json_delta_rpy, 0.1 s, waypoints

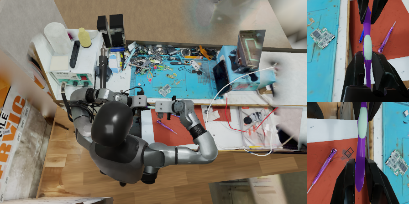R 232 -116 117, 9 52 -85, 96 19 22, 12. L 220 -46 118, 20 -75 -62, -98 -18 -10, 12. Camera -58 -142 1021, 32 8 -94, 26 -97 0

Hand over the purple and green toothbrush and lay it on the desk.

{"right": {"position": {"x": -0.4, "y": -0.1, "z": -0.5}, "rotation": {"roll": 0.2, "pitch": 0.2, "yaw": -0.2}, "grip": 0.42}, "left": {"position": {"x": 0.0, "y": -0.1, "z": 0.1}, "rotation": {"roll": -0.1, "pitch": 0.2, "yaw": 0.0}, "grip": 0.07}}
